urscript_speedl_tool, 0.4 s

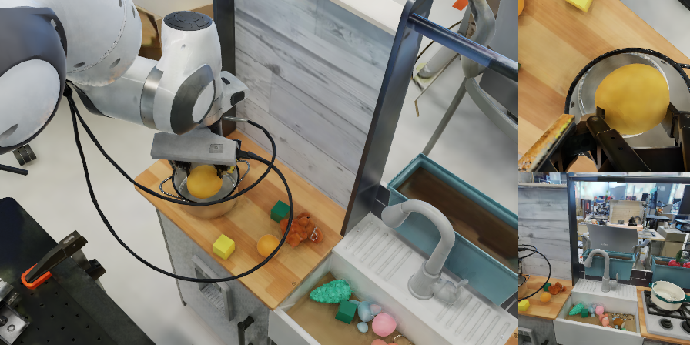R -101 843 605, 0 100 -9, -100 1 9, 53. Camera 1078, 0 81 59, 100 0 0

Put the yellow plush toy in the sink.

speedl(in_tool([0.008, 0.002, -0.043, -0.01, 0.00, 0.01]), a=5)
rq_move(218)
